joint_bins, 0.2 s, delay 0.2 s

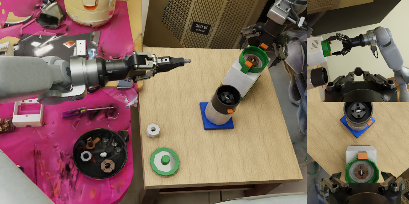R joints -126 -59 75 70 21 20 -66, 581 -245 136, 0 0 -100, 67 74 0, 96. L joints 144 45 -69 -86 -144 21 66, 477 19 248, 9 -99 9, -19 7 98, 19. Camera 3 205 869, 50 -16 -85, -9 -99 14

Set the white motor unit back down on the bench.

125 127 127 127 127 128 131 254 128 128 128 128 128 128 128 0
